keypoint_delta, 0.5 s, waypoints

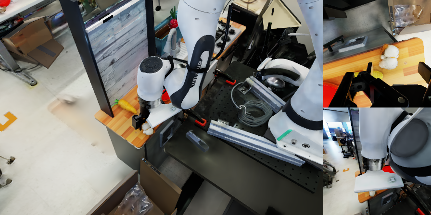R -51 807 512, -7 100 1, -78 -5 -62, 86. Camera 877, 1 80 60, 100 -1 0

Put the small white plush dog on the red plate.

R495528506495499496505499504
